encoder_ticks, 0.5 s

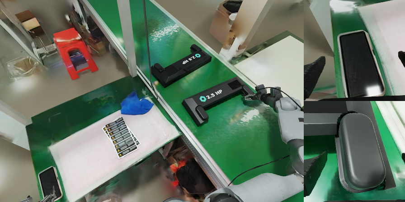R joints -147 11 98 46 69 -12 -36, 337 -933 43, 67 -33 -66, -27 -94 19, 100. L joints -37 20 79 -132 -90 30 -16, 440 371 91, 77 -10 -63, -13 -99 0, 97. Camera 132 -33 939, 46 -28 -84, -52 -85 0
375,2178,3162,2574,2835,1906,1633,100,1629,2277,2942,551,1019,2384,1870,97

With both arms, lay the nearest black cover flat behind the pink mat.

373,2101,3035,2480,2948,1967,1629,100,1629,2277,2942,551,1019,2384,1870,98
